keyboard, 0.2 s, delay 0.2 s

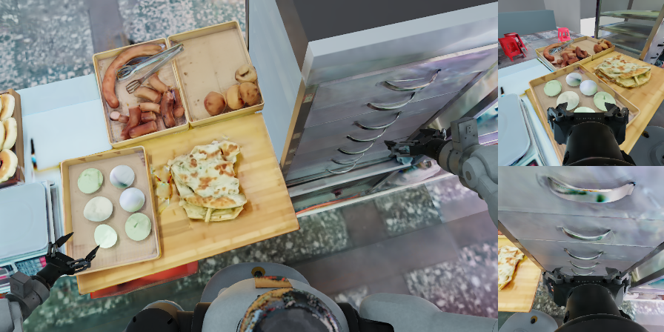R 410 870 370, -19 79 58, 95 0 31, 102. L -494 1083 121, 32 60 73, 91 0 -40, 92. Camera 1241, 0 95 31, 100 0 0

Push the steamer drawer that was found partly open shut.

L> r5
